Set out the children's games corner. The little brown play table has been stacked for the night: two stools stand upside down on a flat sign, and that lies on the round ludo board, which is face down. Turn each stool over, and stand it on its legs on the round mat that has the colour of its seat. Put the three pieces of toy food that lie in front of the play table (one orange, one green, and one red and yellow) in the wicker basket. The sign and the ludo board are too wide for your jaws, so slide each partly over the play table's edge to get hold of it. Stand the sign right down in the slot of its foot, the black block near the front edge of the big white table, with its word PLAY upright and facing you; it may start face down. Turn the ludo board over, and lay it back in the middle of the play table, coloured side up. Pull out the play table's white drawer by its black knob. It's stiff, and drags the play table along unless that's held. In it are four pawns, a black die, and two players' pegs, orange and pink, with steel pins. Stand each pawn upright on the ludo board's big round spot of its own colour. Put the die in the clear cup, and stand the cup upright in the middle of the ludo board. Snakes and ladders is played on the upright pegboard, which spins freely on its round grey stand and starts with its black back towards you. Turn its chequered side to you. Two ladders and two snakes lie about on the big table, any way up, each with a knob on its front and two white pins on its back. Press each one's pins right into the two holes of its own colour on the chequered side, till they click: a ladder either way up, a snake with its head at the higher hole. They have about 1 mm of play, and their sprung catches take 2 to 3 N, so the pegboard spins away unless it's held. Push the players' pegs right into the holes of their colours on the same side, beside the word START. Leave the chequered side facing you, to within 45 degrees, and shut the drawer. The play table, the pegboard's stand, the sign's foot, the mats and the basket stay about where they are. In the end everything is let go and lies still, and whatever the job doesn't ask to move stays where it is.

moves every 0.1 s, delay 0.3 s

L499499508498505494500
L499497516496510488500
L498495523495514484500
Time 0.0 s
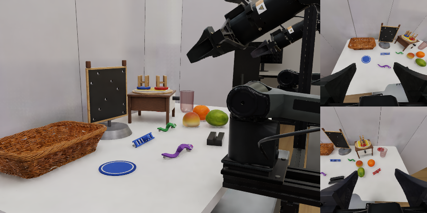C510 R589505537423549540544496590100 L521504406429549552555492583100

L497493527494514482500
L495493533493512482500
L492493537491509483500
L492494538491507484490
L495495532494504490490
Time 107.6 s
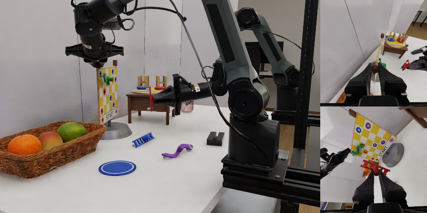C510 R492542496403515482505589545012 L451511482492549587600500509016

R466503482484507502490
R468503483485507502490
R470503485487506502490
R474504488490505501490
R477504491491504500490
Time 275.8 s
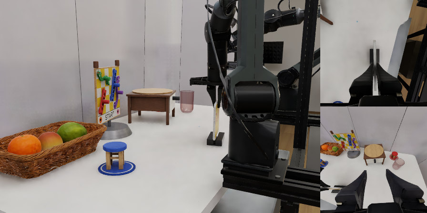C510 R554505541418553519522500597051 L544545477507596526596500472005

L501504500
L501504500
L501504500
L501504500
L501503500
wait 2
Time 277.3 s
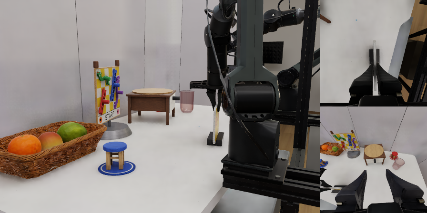C510 R554505541418553519522500597051 L544548477507596526596500473005

L500502499500500499520
L500502499500500499520
L500502499500500500514
L499502499
L499502499
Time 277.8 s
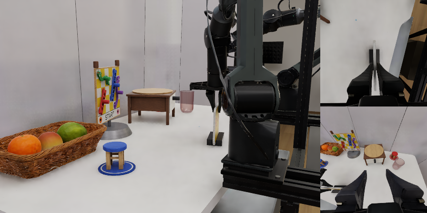C510 R554505541418553519522500597051 L544548478508596526596500472017

hold
hold
L499490497504501499500
L498481495507501498500
L497472494511500497500
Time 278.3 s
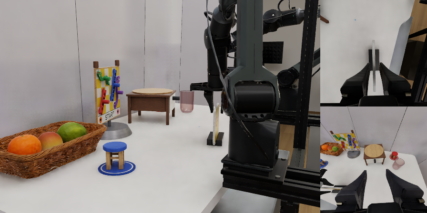C510 R554505541418553519522500597051 L544549478508596526596499472024

L498466495513500496500
L499475498510500497500
L501485500506500498500
L501492501
L501494501
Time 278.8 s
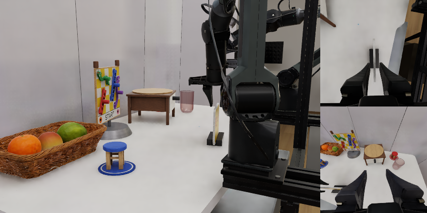C510 R554505541418553519522500597051 L543542475511593535596499472024

L500494501
L501494501
L500495501
L500497501
hold
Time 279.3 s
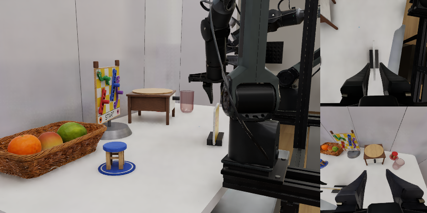C510 R554505541418553519522500597051 L543540475512592537596499472024

hold
hold
R487505505499498498500 L492495493502496501516
R473510510498497497500 L485490485505491502516
R465511513498496496500 L480488480506487502508
R461509516498497497500 L477487479507486503500
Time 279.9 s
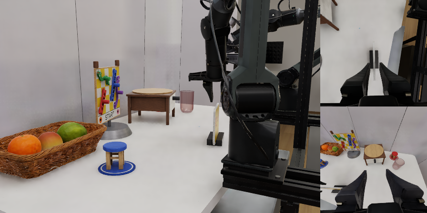C510 R554506541418554518522501597051 L543539475512591539596499472028

R460509516498497497500 L476487479507486503500
R461509515498496497500 L476487479507486503500
R461509515498496497529 L476487479507486503500
R460510515498496496529 L476486478507486503500
R461509514498496497516 L477487478507486503500
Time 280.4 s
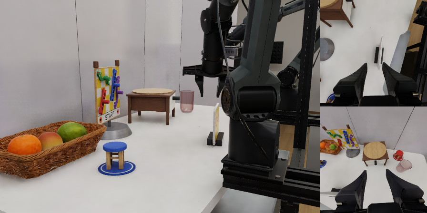C510 R540513547422562512518505598051 L535533467503587549599503489040

R461509515498496496500 L476486478507486503500
R461509513497495496500 L476486478507486503500
R461510511496495496500 L476486479507486503500
R462511510496494495500 L476486478507486503500
R463512510496494495500 L476487478507486503500
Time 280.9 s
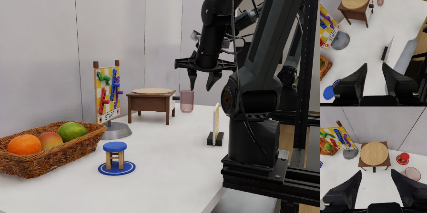C510 R524519554426567506515508599079 L526527458489582557599506510040

R464511510497495495500 L477487478507486503500
R464511510497495494500 L477487477507486503500
R463511510497495494500 L477486476506486503500
R464511509496494494500 L477487477506486502500
R465511509496494494500 L477487475506486502500
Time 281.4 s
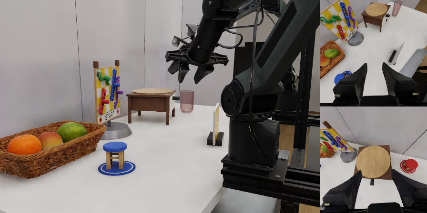C510 R507524560431572498510513599079 L517521449474574562595507530040

R465511509496494494500 L477487474506485502500
R469510509497495495500 L480489477505487502500
R469509508497495495500 L480489477506487501500
R471508507497495495500 L480489477506487501500
R474506506497495495500 L482490479505489501500
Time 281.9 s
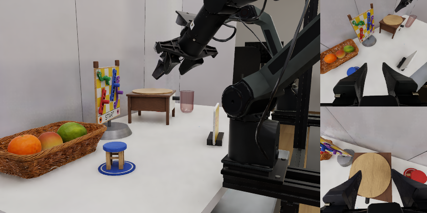C510 R493530565436576490506517598079 L507514440459566563587507549040

R485504502498497496500 L489494487503493500500
R495501499499498497500 L492495490503494500500
R500498498 L493495491503495500500
R500496498 L492495490503494500500
R500495498 L493496491502496500500
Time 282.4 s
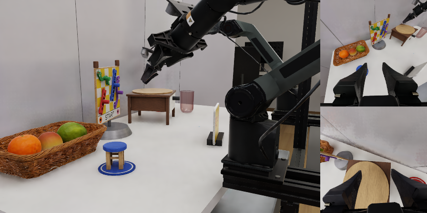C510 R480535570441579484503522598079 L499509430445558560576505565040

R501495498 L495497493502497499500
R501496498 L496497495502497499500
R500497498 L496496496
R500497499 L495496495502497500500
R500497500 L496495496
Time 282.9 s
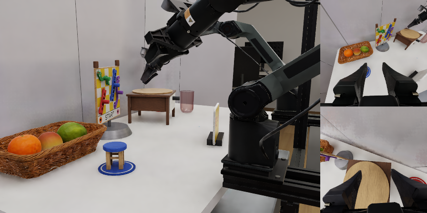C510 R480535569442580483502522598079 L495507426440555558570502571040

R500498500 L498496499
L500497500
R500498500 L500497501
L500498501
L500497502
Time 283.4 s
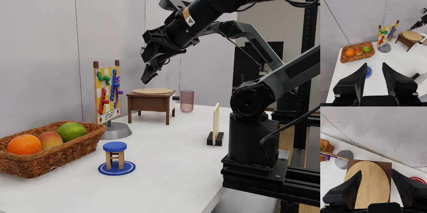C510 R480535569443580483502522598079 L494506425437554557568502574040

L501498502
L501499501
L500500501
hold
hold
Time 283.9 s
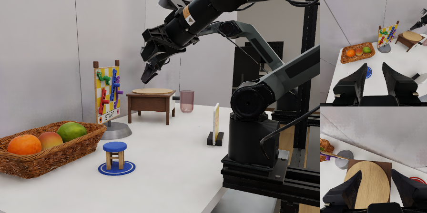C510 R480534569443580483502522598079 L493505425437553557568502573040

hold
hold
hold
R502507500
R503514499500501500500
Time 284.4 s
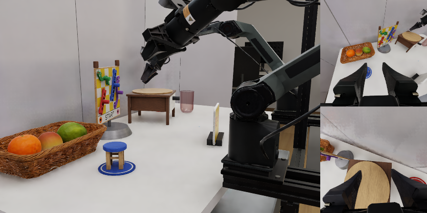C510 R480534569442580483502522598079 L494505425437553557568501574040

R504517499
R502517499
R501513499500501502500
R500510500
R499505500
R499504500
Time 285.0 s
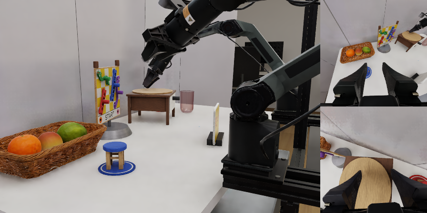C510 R483540568444581484503521598079 L494505425438554557568501573040

R502504499
R504504498
R506504496
R507504494
R506504492
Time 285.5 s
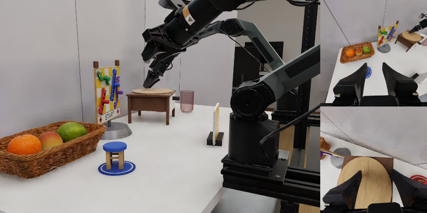C510 R483541568442580485503521598079 L494505425438554557568501573040

R505505489
R504505486
R503505482
R503505480
R503506479
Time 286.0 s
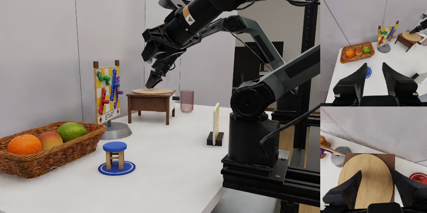C510 R486541566442580486503520598079 L494505425438554557568501573040

R503506480
R503506481
R503506482
R503506482
R502506487497501499500
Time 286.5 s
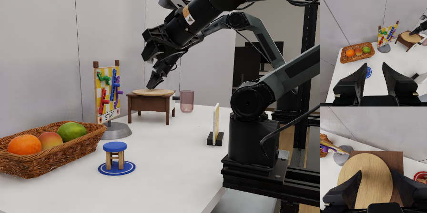C510 R487541560441580486503519598079 L494505425438554557568501573040

R501506491497501499500
R500501496497501498500
R500496500497501498500
R500487501
R500480502
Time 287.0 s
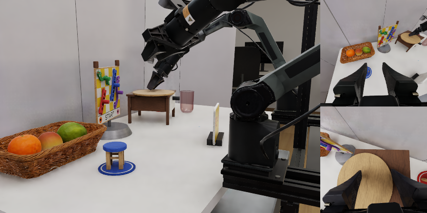C510 R487541557441580486502519598079 L494505425438554557568501573040

R500484503
R500490503
R501497503
R501500503
R500499503
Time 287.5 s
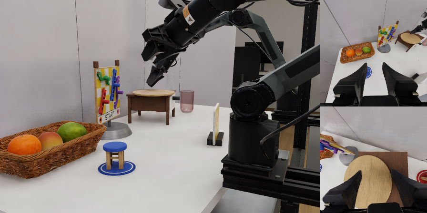C510 R487536556442580484504522598079 L494505425438554557568501573040

R500499502
hold
hold
hold
R514496498502501502500 L493503511504497496500
